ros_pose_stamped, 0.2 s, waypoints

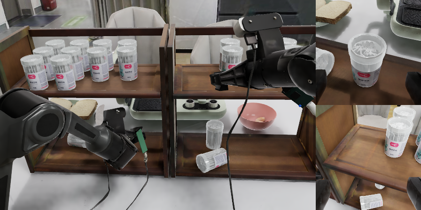R 303 -144 356, 84 31 -44, 35 -94 1, 83. L 450 163 93, 87 26 -42, 29 -96 0, 83. Camera -249 -31 604, 86 8 -50, 7 -100 -3
right_pose: {position: {x: 0.3033, y: -0.1442, z: 0.3558}, orientation: {x: -0.835, y: -0.152, z: -0.522, w: 0.090}}
right_gripper: {position: 0.0834}
left_pose: {position: {x: 0.4498, y: 0.1633, z: 0.0926}, orientation: {x: -0.832, y: -0.123, z: -0.535, w: 0.077}}
left_gripper: {position: 0.0830}

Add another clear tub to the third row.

right_pose: {position: {x: 0.3031, y: -0.1442, z: 0.3556}, orientation: {x: -0.835, y: -0.152, z: -0.521, w: 0.090}}
right_gripper: {position: 0.0841}
left_pose: {position: {x: 0.4838, y: 0.1702, z: 0.0723}, orientation: {x: -0.836, y: -0.117, z: -0.531, w: 0.072}}
left_gripper: {position: 0.0842}
